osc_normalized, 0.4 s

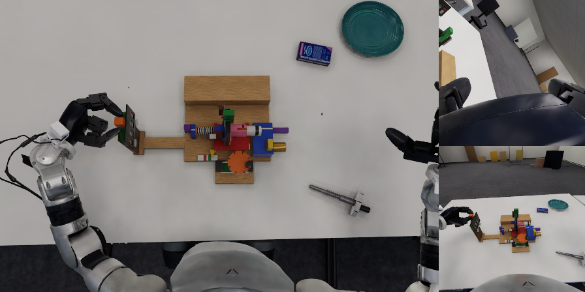R 317 -275 364, 58 82 -4, 46 -29 84, 88, tips -24 30 118, -27 133 119, -53 46 56. L 337 236 196, 3 -98 -18, 100 3 0, 23, tips 7 68 123, 12 106 121, 51 52 62. Camera 147 23 832, 22 1 -98, 3 -100 0

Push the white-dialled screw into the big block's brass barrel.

[0.000, 0.000, 0.000, 0.000, 0.000, 0.000, -1.00, 0.000, 0.000, 0.000, 0.000, 0.000, 0.000, 0.000, 0.000, 0.000, 0.003, 0.122, 0.079, 0.008, -0.023, 0.006, 0.36, 0.000, 0.000, 0.000, 0.002, 0.006, 0.002, 0.000, 0.000, 0.000]
